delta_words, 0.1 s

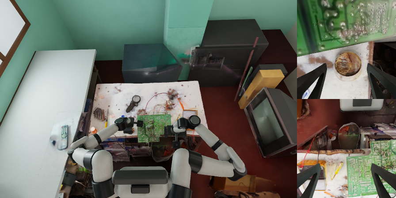R 135 1078 396, -1 100 2, -100 -1 2, 89. L -163 1211 498, 14 99 -2, -5 -1 -100, 71. Camera 1239, -2 85 53, 100 3 0

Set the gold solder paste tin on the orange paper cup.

L down 6 tipleft 1 open 1
